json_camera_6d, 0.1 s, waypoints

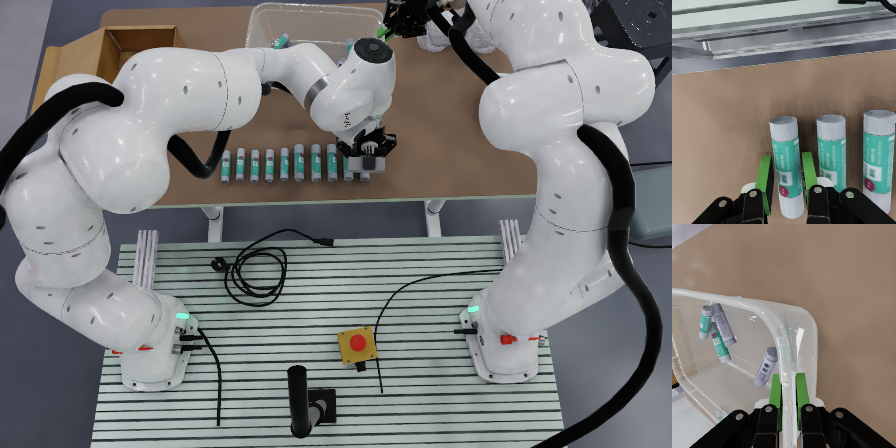R 120 -471 1137, -64 22 74, 77 27 58, 15. L 69 -152 1102, 1 43 90, -100 3 0, 29. Camera 1006, 0 -34 -94
{"right": {"position": [0.120, -0.471, 1.137], "rotation": [0.068, -0.937, 0.341, 0.767, 0.268, 0.582], "gripper": 0.015}, "left": {"position": [0.069, -0.152, 1.102], "rotation": [0.026, 0.904, -0.426, -1.000, 0.027, -0.005], "gripper": 0.029}}

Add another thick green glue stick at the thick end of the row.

{"right": {"position": [0.121, -0.471, 1.136], "rotation": [0.067, -0.937, 0.343, 0.764, 0.269, 0.586], "gripper": 0.000}, "left": {"position": [0.067, -0.163, 1.078], "rotation": [0.028, 0.904, -0.427, -1.000, 0.028, -0.007], "gripper": 0.032}}
